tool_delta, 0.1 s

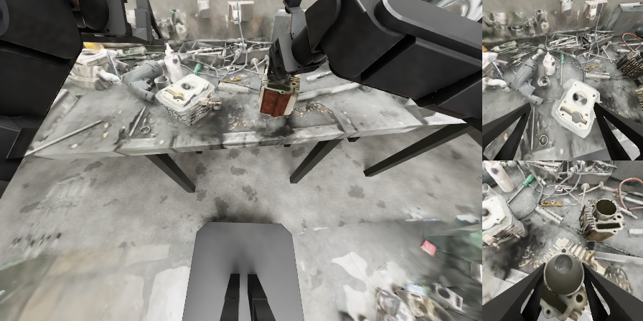R 102 191 377, -26 77 58, 92 0 40, 56. L -226 123 382, 9 65 75, 99 -1 -11, 99. Base. Camera 333, 0 87 50, 100 -1 0

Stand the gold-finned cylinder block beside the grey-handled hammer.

R500498500501500498459 L502500500500501500485 B500500500
